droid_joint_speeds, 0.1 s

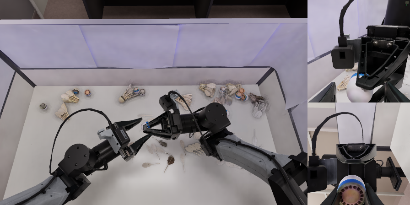R joints 31 115 61 62 -66 96, 318 3 216, -13 99 6, 2 6 -100, 24. L joints -43 97 40 58 14 2, 319 17 215, 54 -84 2, -84 -55 -4, 51. Camera 142 -10 763, 43 -1 -90, -1 -100 0

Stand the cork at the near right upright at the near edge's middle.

[0.00, 0.00, 0.00, 0.00, 0.00, 0.00, 0.81, 0.00, 0.00, 0.00, 0.00, 0.00, 0.00, 0.54]
